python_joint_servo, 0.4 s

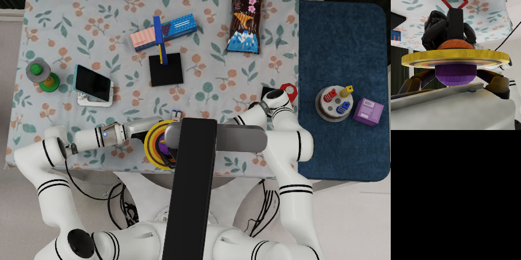R joints 86 -101 -32 -41 -114 106 -37, 280 62 185, 42 78 -47, -87 49 5, 57, tips -3 65 131, -2 141 138, -12 91 82, -30 90 78, -49 95 76. L joints -55 -99 33 -50 99 87 -85, 276 64 112, -70 -71 0, 71 -70 0, 19, tips 15 76 132, 18 120 139, 22 87 83, 39 88 76, 57 95 71. Camera 70 -19 1449, 20 1 -98, 5 -100 0
right.servo_j([1.498, -1.765, -0.558, -0.718, -1.997, 1.856, -0.646])
right.gripper.move(0.057)
right.move_thumb(-0.003, 0.065, 0.131)
right.move_index(-0.002, 0.141, 0.138)
right.move_middle(-0.012, 0.091, 0.082)
right.move_ring(-0.030, 0.090, 0.078)
right.move_little(-0.049, 0.095, 0.076)
left.servo_j([-0.962, -1.736, 0.574, -0.871, 1.728, 1.523, -1.479])
left.gripper.move(0.019)
left.move_thumb(0.015, 0.076, 0.132)
left.move_index(0.018, 0.120, 0.139)
left.move_middle(0.022, 0.087, 0.083)
left.move_ring(0.039, 0.088, 0.076)
left.move_little(0.057, 0.095, 0.071)

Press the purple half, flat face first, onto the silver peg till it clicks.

right.servo_j([1.508, -1.712, -0.572, -0.819, -2.011, 1.860, -0.703])
right.gripper.move(0.073)
right.move_thumb(-0.003, 0.060, 0.131)
right.move_index(-0.002, 0.142, 0.138)
left.servo_j([-0.961, -1.736, 0.576, -0.870, 1.727, 1.518, -1.480])
left.gripper.move(0.000)
left.move_index(0.018, 0.119, 0.138)
